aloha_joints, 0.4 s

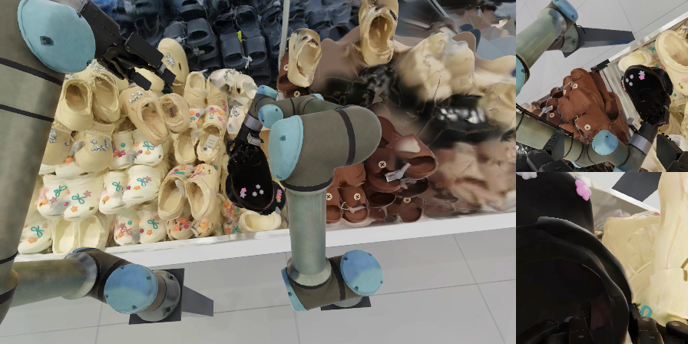R joints 98 -59 97 -102 -59 -4, 474 38 966, -44 47 -76, 3 86 51, 36. L joints 68 -105 76 -73 -123 0, 345 152 1497, -4 -56 -83, 42 74 -52, 88. Camera -106 -26 1891, 50 -3 -87, -6 -100 -1
[1.182, -1.834, 1.321, -1.280, -2.139, 0.004, 1.00, 1.712, -1.025, 1.687, -1.786, -1.025, -0.078, 0.42]

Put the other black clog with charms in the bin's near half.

[1.182, -1.834, 1.321, -1.280, -2.139, 0.004, 1.00, 1.712, -1.023, 1.688, -1.787, -1.025, -0.077, 0.07]
